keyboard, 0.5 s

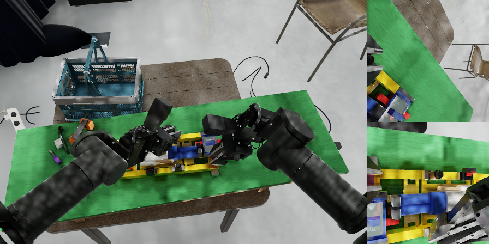R 92 750 366, -50 86 -7, -12 1 99, 16. L -29 745 450, 48 64 60, 77 1 -63, 16. Camera 937, 0 84 55, 100 0 0

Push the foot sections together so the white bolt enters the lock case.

R> d1 f1 s1 z24 L> a1 r1 w1 z24
